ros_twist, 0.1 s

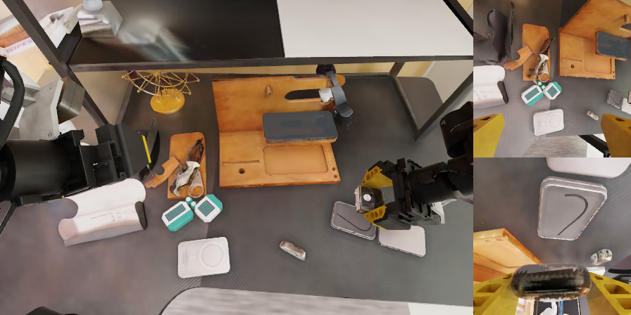R 268 -223 81, 6 54 -84, -99 11 -1, 54. L 229 191 250, 53 -28 -80, 12 -91 40, 88. Camera 61 2 552, 52 6 -85, 7 -100 -3

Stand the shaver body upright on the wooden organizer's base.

right_twist: {linear: {x: -0.058, y: 0.133, z: 0.042}, angular: {x: 0.24, y: -0.07, z: 0.38}}
right_gripper: {position: 0.040}
left_twist: {linear: {x: -0.052, y: -0.103, z: -0.047}, angular: {x: -0.42, y: -0.03, z: 0.15}}
left_gripper: {position: 0.080}
